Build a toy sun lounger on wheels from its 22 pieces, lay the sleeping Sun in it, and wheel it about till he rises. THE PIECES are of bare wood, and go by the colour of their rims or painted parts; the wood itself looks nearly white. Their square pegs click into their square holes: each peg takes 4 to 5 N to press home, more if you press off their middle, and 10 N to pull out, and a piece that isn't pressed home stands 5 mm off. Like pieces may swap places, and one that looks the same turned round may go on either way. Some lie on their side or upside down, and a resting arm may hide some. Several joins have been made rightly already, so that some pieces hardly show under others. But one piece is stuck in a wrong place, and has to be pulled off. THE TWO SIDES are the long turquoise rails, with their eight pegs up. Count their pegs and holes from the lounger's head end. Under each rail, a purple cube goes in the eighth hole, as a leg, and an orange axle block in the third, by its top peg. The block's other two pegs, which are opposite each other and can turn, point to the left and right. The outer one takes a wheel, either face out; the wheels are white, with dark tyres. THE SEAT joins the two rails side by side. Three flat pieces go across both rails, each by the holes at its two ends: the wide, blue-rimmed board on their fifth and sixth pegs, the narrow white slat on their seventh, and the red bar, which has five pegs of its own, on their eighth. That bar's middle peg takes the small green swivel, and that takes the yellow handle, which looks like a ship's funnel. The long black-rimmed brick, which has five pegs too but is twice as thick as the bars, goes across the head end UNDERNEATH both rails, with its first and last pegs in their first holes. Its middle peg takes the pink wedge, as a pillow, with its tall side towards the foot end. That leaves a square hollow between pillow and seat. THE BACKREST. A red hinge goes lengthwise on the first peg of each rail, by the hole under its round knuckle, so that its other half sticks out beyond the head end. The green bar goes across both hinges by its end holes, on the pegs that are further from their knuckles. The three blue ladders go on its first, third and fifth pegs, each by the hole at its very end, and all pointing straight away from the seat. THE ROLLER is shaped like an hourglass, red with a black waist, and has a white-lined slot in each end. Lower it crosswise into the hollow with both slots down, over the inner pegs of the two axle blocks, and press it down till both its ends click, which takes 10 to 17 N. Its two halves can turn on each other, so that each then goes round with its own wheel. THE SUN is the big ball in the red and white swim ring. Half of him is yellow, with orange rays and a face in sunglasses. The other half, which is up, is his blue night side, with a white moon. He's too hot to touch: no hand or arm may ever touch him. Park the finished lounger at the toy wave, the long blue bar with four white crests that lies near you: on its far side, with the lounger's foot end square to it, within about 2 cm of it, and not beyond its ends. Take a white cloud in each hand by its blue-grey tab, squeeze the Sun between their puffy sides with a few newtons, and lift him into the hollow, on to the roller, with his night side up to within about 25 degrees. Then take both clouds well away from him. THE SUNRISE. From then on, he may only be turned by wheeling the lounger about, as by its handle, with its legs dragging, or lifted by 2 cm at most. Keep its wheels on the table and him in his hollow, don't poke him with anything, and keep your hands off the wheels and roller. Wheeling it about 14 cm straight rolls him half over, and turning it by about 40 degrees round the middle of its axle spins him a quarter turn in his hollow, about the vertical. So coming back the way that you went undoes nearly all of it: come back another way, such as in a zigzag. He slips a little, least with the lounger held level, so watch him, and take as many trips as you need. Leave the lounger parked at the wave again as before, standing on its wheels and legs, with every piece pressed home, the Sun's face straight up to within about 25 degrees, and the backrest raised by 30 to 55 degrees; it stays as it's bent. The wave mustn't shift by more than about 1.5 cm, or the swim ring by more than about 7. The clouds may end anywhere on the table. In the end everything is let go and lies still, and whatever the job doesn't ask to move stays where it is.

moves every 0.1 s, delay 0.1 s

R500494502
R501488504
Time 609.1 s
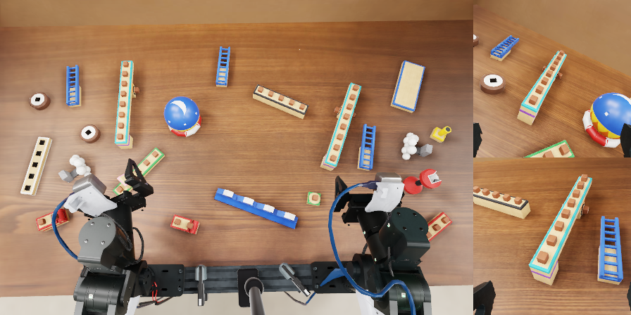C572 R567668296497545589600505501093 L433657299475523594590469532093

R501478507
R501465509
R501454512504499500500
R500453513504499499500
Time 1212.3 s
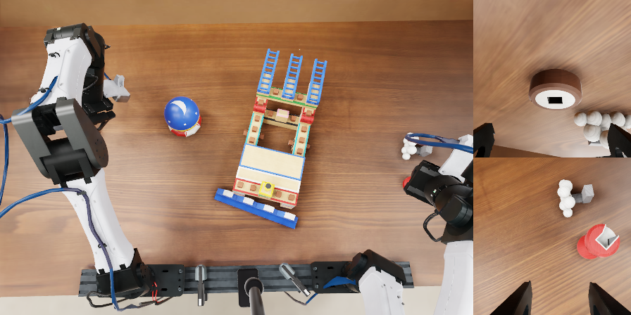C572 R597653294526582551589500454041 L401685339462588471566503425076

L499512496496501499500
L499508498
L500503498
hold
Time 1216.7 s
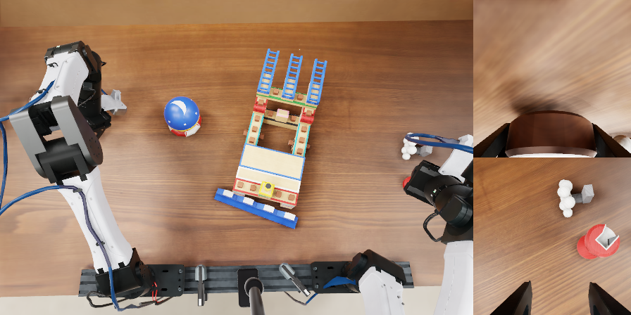C572 R597653294526582551589500454041 L396695333466586462571497429051

L498473504503500501490
L498478505504500502490
L498483504504500502490
L499485502504500502490
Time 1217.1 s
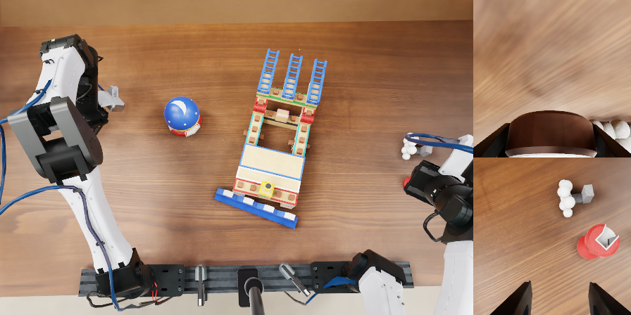C572 R597653294526582551589500454041 L396692334466586462571496429051

L499485502503500502490
L499485502503500502490
L499486502503500501490
L499488502
L499492501
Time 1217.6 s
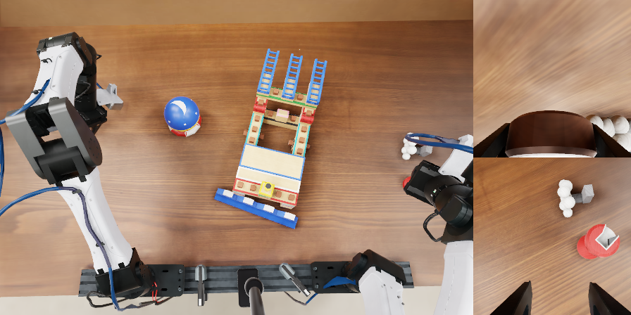C572 R597653294526582551589500454041 L396689334466587464571498430051

L499497500
hold
hold
R492503509499498501516 L503491510504502499490
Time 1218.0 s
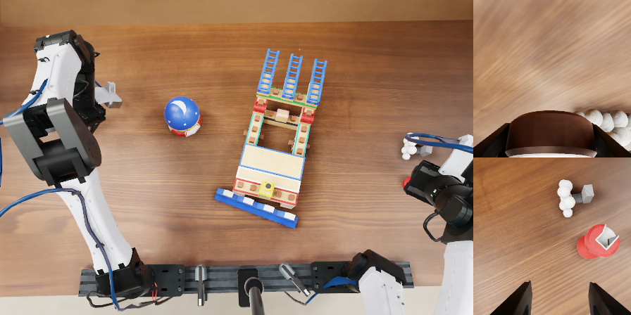C572 R597653294526582551589500454041 L396688334466587464571499430051

R484507519497496503516 L507481519508503498490
R477510527496496505508 L515474527511505495490
R475512529495498506500 L522471529513507492490
R477507529497500505500 L525473528513508491490
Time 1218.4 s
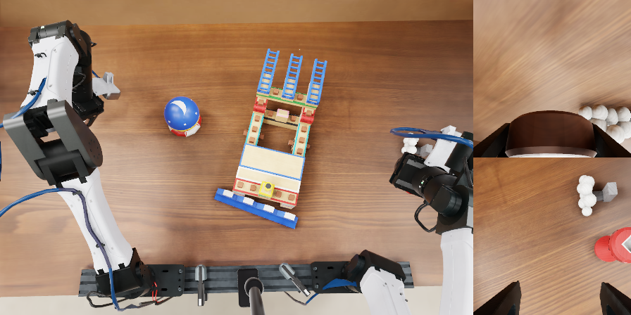C572 R590657299519585549592502461056 L397682340466590472570505429051

R476503529498500504500 L530475522511510489490
R474503528498500503500 L534477518510511487490
R474503526499500502500 L535480514508511487490
R472505524498501502500 L537481513508512486490
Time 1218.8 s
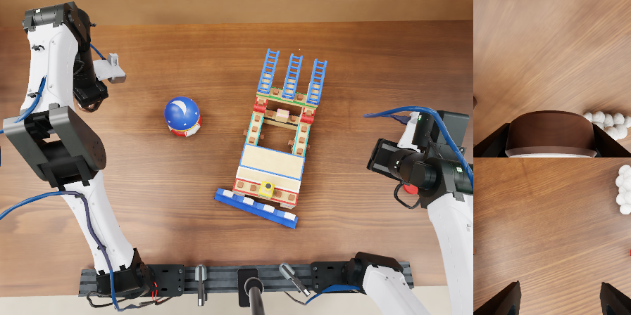C572 R581662307512589543594504466056 L405673347472595486564508424051

R470506523498501502500 L539482512507513486490
R471506522499501501500 L538484510507513486490
R470507520499501501500 L540485509507513486490
R467508518499501500500 L542486508506514485490
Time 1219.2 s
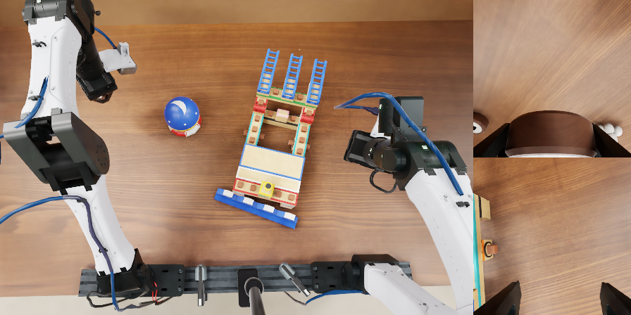C572 R570667313508592539595505470056 L415667350482598496557507418051

R468507517499501500500 L540490506505513485490
R467508514499501499500 L542492505504514485490
R466509514499501499500 L543492504504515485490
R466509513 L541492504504514485490
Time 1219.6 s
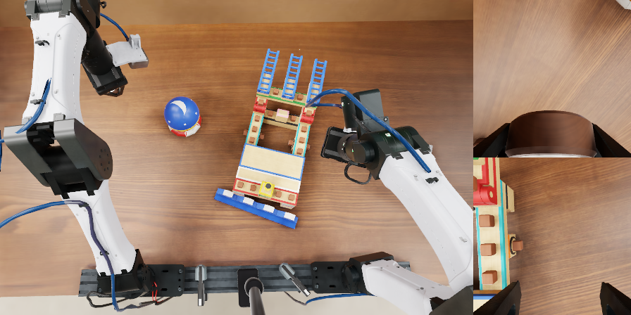C572 R558672316506593535596503474056 L426662352494600504548506412051

R467510510500501499500 L545491503504515484490
R466510508500501499500 L548492502504516483490
R473507508 L542493501503515485490
R477505508501502499500 L544493500503515484490
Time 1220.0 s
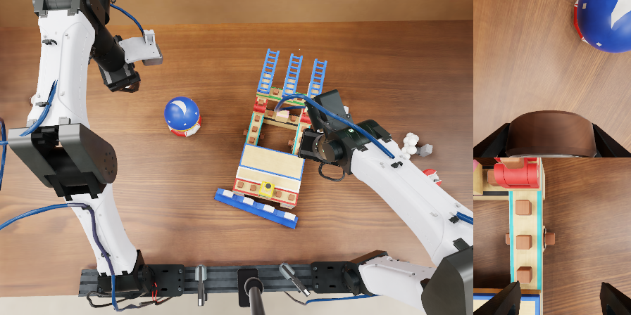C572 R547677317506595532597502477056 L438659353507599508537505407051

R480503507502502498500 L546493499503516483490
R483502507 L540494499502514485490
R490499506 L544493498503515484490
R496497507502502499500 L547492498503516483490
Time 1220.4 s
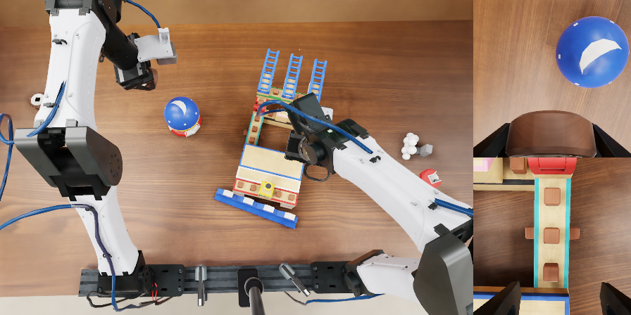C572 R541680317507595531597500477056 L449657353521597509525503403051

R497496507 L540493497503514485490
R497496507 L544493496502515484490
R497497506 L546493494502516482490
R497497506 L540495495502514484490
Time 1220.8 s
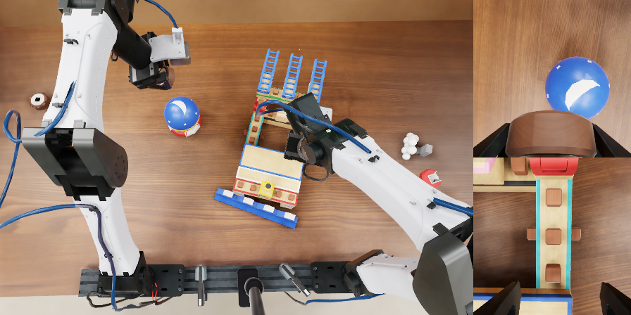C572 R541679317507595531597500477056 L460655352533594507513503401051

R498498504 L544496494501515483490
R499499503 L546497492500516482490
L540499494500514484490
L543502494500514482490
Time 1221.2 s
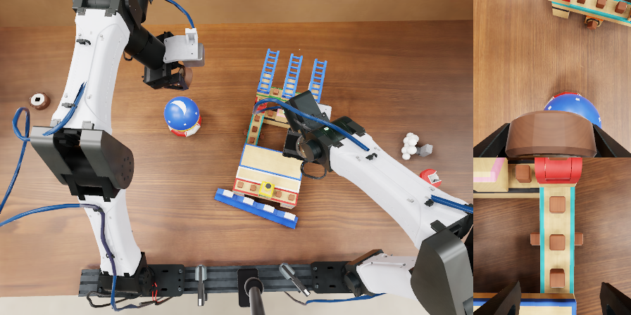C572 R541679319508594532597500476056 L472652350546589504501504400051

L545506493498515481490
L538509493497513483490
L542514492495514482490
L545519491493515481490
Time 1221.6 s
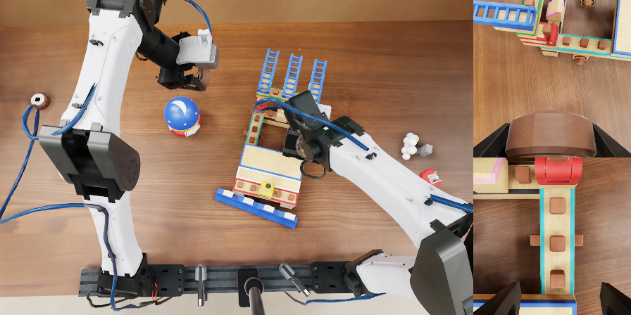C572 R540679319508594533597500476056 L483649348558582500489507401051

L538521493493512484490
L541522492493512482490
L543522490492512480490
L536524491492511483490
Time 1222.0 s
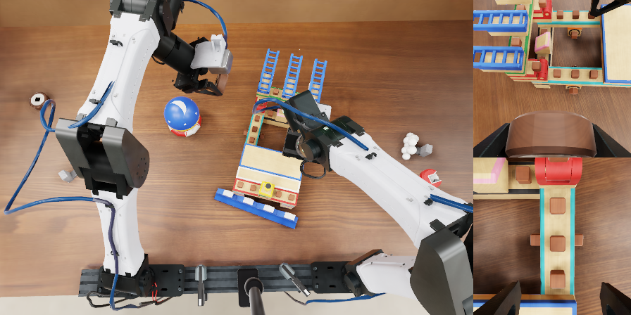C572 R540679319508594533597500476056 L493651345567573490479507403051

L537534490489511483490
L536540490488510483490
L532538491489508484490
L526542490490507487490
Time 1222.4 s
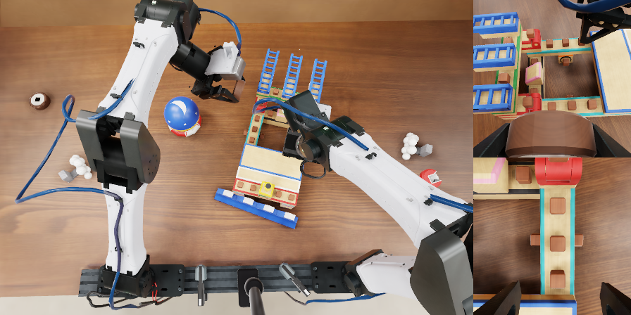C572 R540679319508594533597500476056 L503656343575563479470505405051

L519540491491505489490
L515540492491504491490
L512536493491503493490
L510534494492502494490
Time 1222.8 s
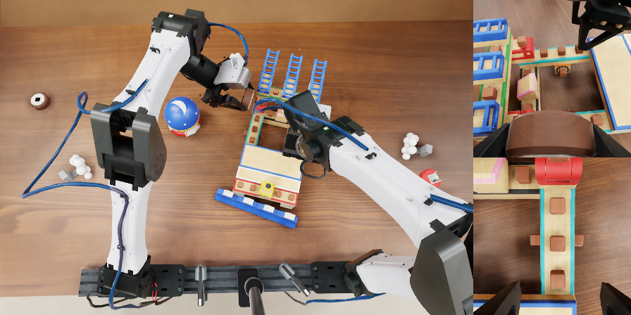C572 R540679319508594533597500476056 L507663341578557474466504406051

L508533495493502495490
L506532494493501495490
L506532494493501496490
L505529493492501496490
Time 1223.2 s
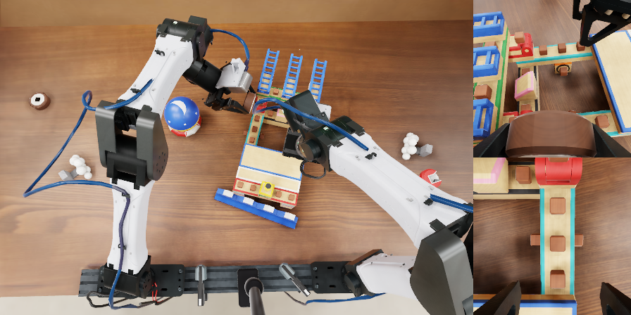C572 R540679319508594533597500476056 L508667341579555473465505406051

L505527494493501496490
L505529494493501496490
L504531494492501497490
L504529494492501497490
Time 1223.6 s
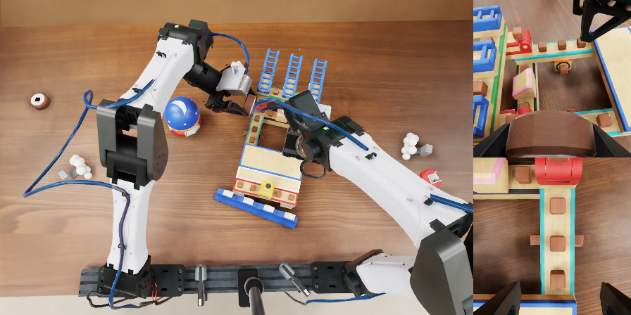C572 R540679319508594533597500476056 L508669341579555473465505406051

L505527494493501497490
L504524494493501497490
L504522493493501497490
L504522493493501497490
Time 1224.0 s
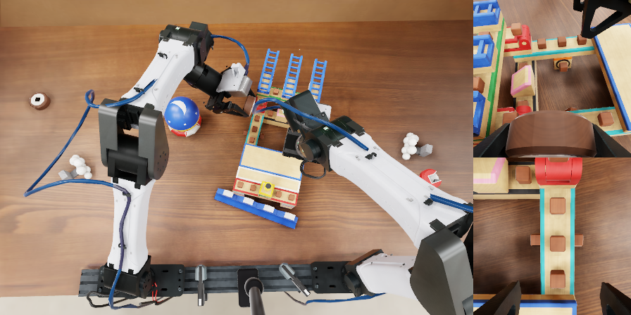C572 R540679319508594533597500476056 L509670341579555473465504406051

L504522494493501497490
L504519495494501497490
L503511496497501498490
L502502498
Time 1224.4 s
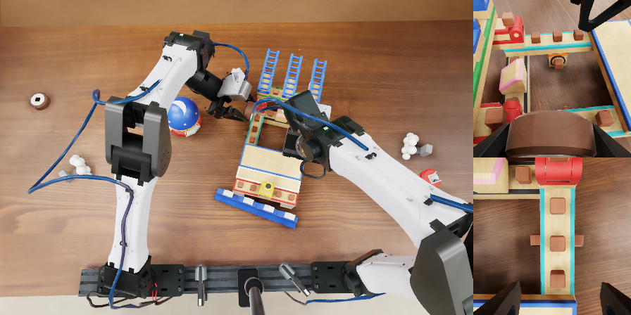C572 R540679319508594533597500476056 L509676340580552469465499406051

L502498500
L501498501
hold
hold
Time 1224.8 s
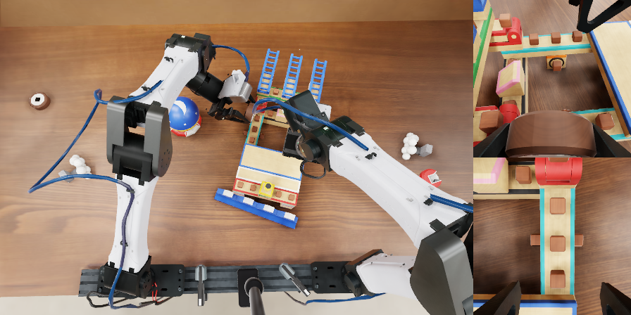C572 R540679319508594533597500476056 L510676340580551469464499407051

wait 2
R503509500
R505517501499500499500
R506519498497501498500
R508524494495500497500
R509524495496500498500
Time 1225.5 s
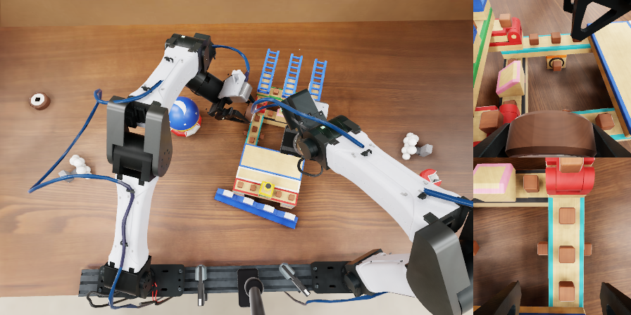C572 R539681321507594535597501476056 L510676340580551469464499407051

R509523494496500498500
R511522493495500498500
R510521493496500498500
R510520493496500498500
